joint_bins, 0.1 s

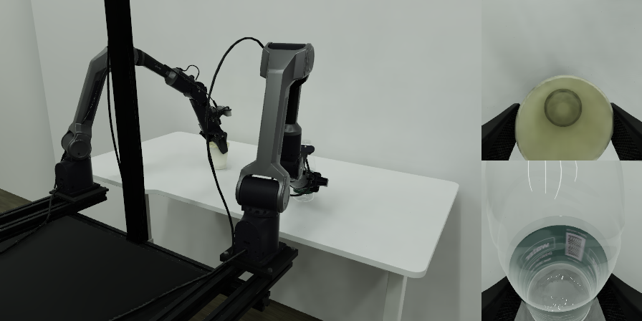R joints 12 111 -19 0 -54 0, 354 -228 49, 83 18 -52, 21 -98 -1, 61. L joints -22 113 -78 0 34 4, 431 136 77, 35 -16 -92, -43 -90 0, 75. Camera -630 -690 476, 78 54 -32, 57 -82 0

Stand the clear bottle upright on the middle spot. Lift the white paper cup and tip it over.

128 122 128 128 134 128 144 127 123 126 130 132 126 187
